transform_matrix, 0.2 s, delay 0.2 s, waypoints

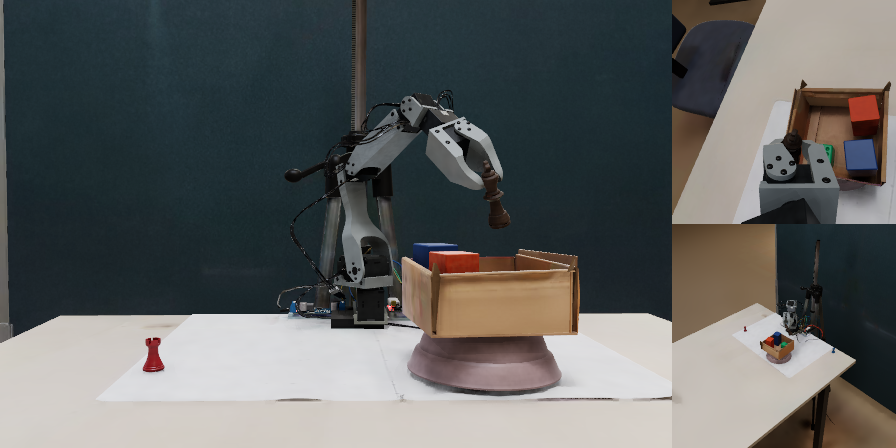R 115 98 163, 59 48 -65, 32 -88 -35, 14. Camera 635 -29 141, -100 -1 -5, -1 100 0
matrix: 0.741 0.320 0.590 0.115 0.000 -0.879 0.477 0.098 0.671 -0.354 -0.651 0.163; gripper: 0.014

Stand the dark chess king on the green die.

matrix: 0.494 0.561 0.665 0.128 0.322 -0.828 0.459 0.093 0.808 -0.013 -0.589 0.153; gripper: 0.000
